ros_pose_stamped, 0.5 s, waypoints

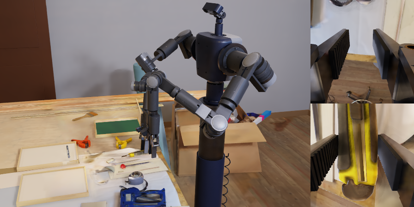R 503 177 32, 20 34 -92, 4 -94 -34, 43. L 539 404 140, 1 -1 -100, 0 -100 1, 28. Camera 992 1673 868, -32 -88 -34, -94 35 0
right_pose: {position: {x: 0.5028, y: 0.1767, z: 0.0325}, orientation: {x: -0.979, y: -0.001, z: -0.101, w: 0.175}}
right_gripper: {position: 0.0432}
left_pose: {position: {x: 0.5389, y: 0.4039, z: 0.1397}, orientation: {x: 1.000, y: -0.002, z: 0.003, w: 0.007}}
left_gripper: {position: 0.0279}

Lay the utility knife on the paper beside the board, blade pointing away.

right_pose: {position: {x: 0.5020, y: 0.1767, z: 0.0294}, orientation: {x: -0.979, y: -0.001, z: -0.101, w: 0.174}}
right_gripper: {position: 0.0375}
left_gripper: {position: 0.0301}
